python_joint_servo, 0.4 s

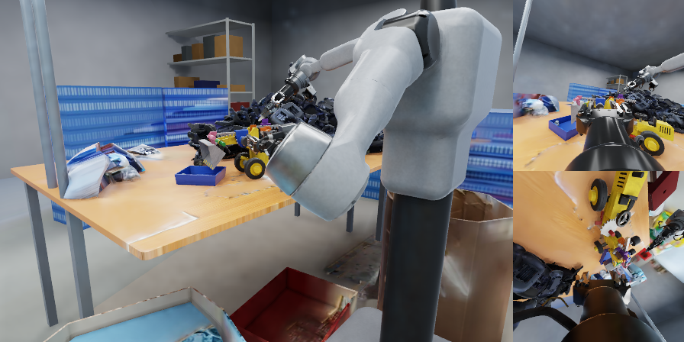R joints 57 52 -112 67 -67 26 48, 647 -130 205, 25 74 -63, -70 59 41, 63. L joints 68 -33 9 -126 -38 -24 -26, 455 110 171, 90 -40 18, -43 -89 14, 46. Camera -249 853 295, 67 -71 -23, -73 -68 0
right.servo_j([0.999, 0.900, -1.952, 1.168, -1.170, 0.459, 0.845])
right.gripper.move(0.063)
left.servo_j([1.189, -0.577, 0.159, -2.200, -0.663, -0.426, -0.446])
left.gripper.move(0.046)

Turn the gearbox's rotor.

right.servo_j([0.918, 0.937, -1.939, 1.045, -1.181, 0.422, 0.949])
right.gripper.move(0.064)
left.gripper.move(0.047)
